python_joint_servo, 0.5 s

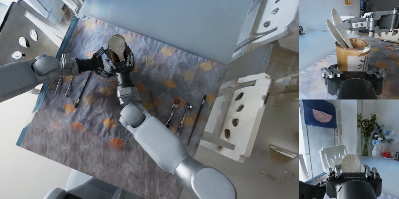R joints 2 72 -84 77 77 28 31, 659 115 171, 82 57 -9, 57 -82 -2, 63. L joints 8 -44 72 -65 -72 -18 23, 629 108 50, 53 -76 -38, -82 -57 -1, 95. Camera 419 -117 893, 12 5 -99, 36 -93 0
right.servo_j([0.035, 1.261, -1.469, 1.352, 1.347, 0.494, 0.540])
right.gripper.move(0.063)
left.servo_j([0.138, -0.768, 1.264, -1.127, -1.252, -0.321, 0.410])
left.gripper.move(0.095)

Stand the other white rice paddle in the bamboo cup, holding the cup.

right.servo_j([0.003, 1.216, -1.423, 1.394, 1.290, 0.467, 0.544])
right.gripper.move(0.082)
left.gripper.move(0.086)
